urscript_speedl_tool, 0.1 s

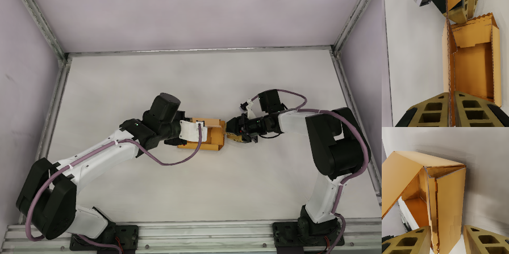R 103 900 470, -82 57 7, 57 82 -5, 28. L -26 795 446, 51 71 49, -6 59 -80, 1. Camera 943, -2 87 48, 100 3 0

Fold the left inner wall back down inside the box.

speedl(in_tool([0.000, 0.000, 0.000, 0.00, 0.00, 0.00]), a=5) # right
rq_move(182) # right
speedl(in_tool([0.000, -0.088, -0.002, 0.00, 0.00, 0.00]), a=5) # left
rq_move(255) # left
